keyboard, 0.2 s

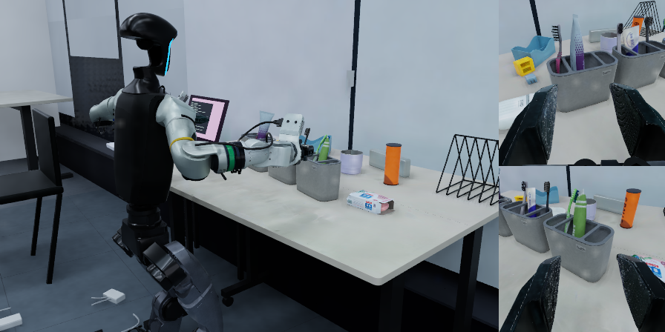R 135 276 1151, 44 15 88, 89 2 -45, 45. L -155 267 1599, 98 11 16, 16 1 -99, 40. Camera 450, 0 27 96, 100 1 0

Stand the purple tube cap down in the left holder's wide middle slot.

L> a11 f4 w2 e1 j1
